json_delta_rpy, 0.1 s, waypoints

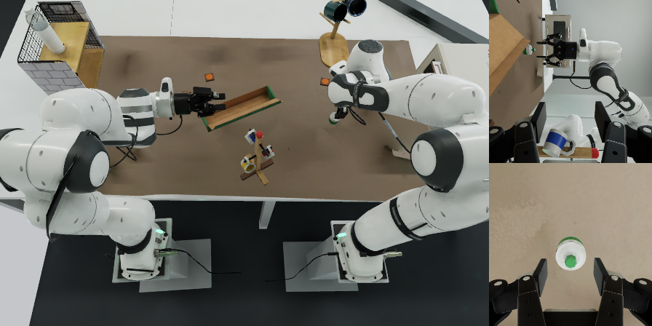R 466 -343 78, 0 0 -100, 99 -15 0, 55. L 401 101 225, 8 -100 -3, 2 -2 100, 56. Camera -203 21 1079, 40 0 -92, 1 -100 0

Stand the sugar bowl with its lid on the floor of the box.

{"right": {"position": {"x": 0.4, "y": 0.2, "z": 0.4}, "rotation": {"roll": -0.1, "pitch": 0.1, "yaw": -0.3}}, "left": {"position": {"x": 2.7, "y": -1.4, "z": 4.3}, "rotation": {"roll": -1.0, "pitch": -1.1, "yaw": -0.1}}}
